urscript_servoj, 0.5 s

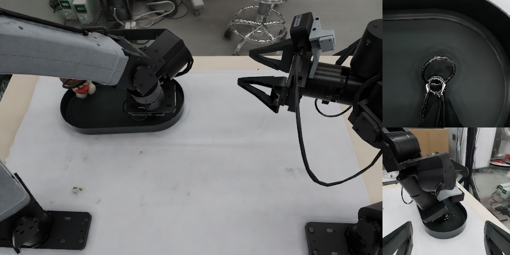R joints 18 64 23 31 -52 -8, 246 -86 204, 32 94 -11, 95 -33 -1, 68. L joints -43 101 56 -30 -16 -44, 289 107 17, 37 2 -93, 6 -100 0, 4. Camera -80 -1 554, 50 3 -86, 4 -100 -1
servoj([0.3220, 1.1230, 0.4022, 0.5394, -0.9040, -0.1310]) # right
rq_move(78) # right
servoj([-0.7452, 1.7623, 0.9838, -0.5233, -0.2726, -0.7623]) # left
rq_move(245) # left

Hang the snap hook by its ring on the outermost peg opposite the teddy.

rq_move(76) # right
servoj([-0.7501, 1.7386, 0.9974, -0.5721, -0.2670, -0.7665]) # left
rq_move(255) # left
